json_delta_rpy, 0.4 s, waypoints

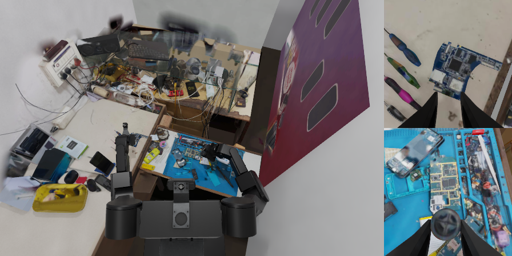R 427 -131 71, 24 56 -80, 92 -40 -1, 35. L 526 348 76, 47 3 -88, 7 -100 1, 28. Camera -86 -17 1314, 49 -3 -87, -2 -100 2

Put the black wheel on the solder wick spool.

{"right": {"position": {"x": 49.4, "y": 141.6, "z": 5.3}, "rotation": {"roll": 0.8, "pitch": -1.1, "yaw": -7.2}, "grip": 0.20}, "left": {"position": {"x": 0.1, "y": 0.0, "z": 0.0}}}
